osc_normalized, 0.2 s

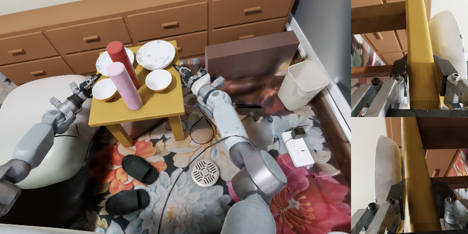R 772 -21 341, 73 68 -10, -3 -11 -99, 30. L 727 332 342, 88 -47 -3, -3 -11 99, 27. Camera 100 -183 1052, 49 16 -85, 10 -99 -13

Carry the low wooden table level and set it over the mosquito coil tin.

[-0.004, -0.002, 0.014, 0.003, 0.002, 0.003, 1.00, -0.006, -0.002, 0.011, 0.002, 0.018, -0.004, 1.00]
